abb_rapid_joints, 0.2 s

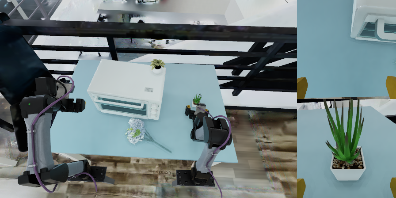R joints -5 114 28 70 5 2, 430 -359 57, 95 -17 -28, -17 -98 0, 93. L joints 12 76 99 -83 6 11, 277 348 324, 51 -1 -86, -2 -100 0, 89. Camera -83 -32 979, 53 1 -85, 4 -100 1
T_ROB_R: MoveAbsJ [-4.9,114.2,27.9,69.7,5.0,1.7], vmax, fine, tool0;
T_ROB_R: g_MoveTo 93.0;
T_ROB_L: MoveAbsJ [11.6,76.3,99.3,-82.9,6.2,11.2], vmax, fine, tool0;
T_ROB_L: g_MoveTo 88.8;

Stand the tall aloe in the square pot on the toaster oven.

T_ROB_R: MoveAbsJ [-5.5,119.2,33.8,67.3,4.1,1.2], vmax, fine, tool0;
T_ROB_L: g_MoveTo 90.0;
